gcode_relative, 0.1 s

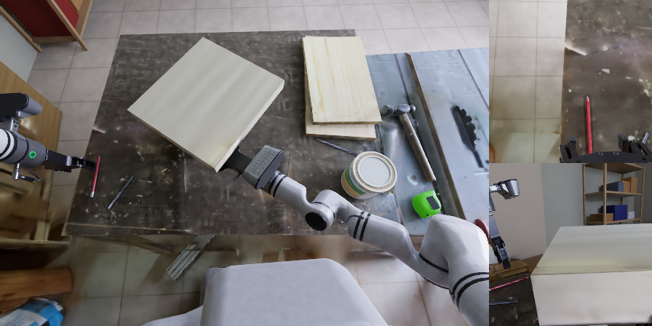R 415 128 84, 57 79 -22, 81 -59 -1, 62. L 358 476 78, 18 0 -98, 5 -100 1, 62. Camera 123 39 677, 38 0 -92, 0 -100 0

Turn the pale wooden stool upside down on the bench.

T1 G91 G1 X-0.2 Y0.3 Z0.0
T2 G91 G1 X0.0 Y0.0 Z0.0 A0.0 B0.0 C0.0 S61.8
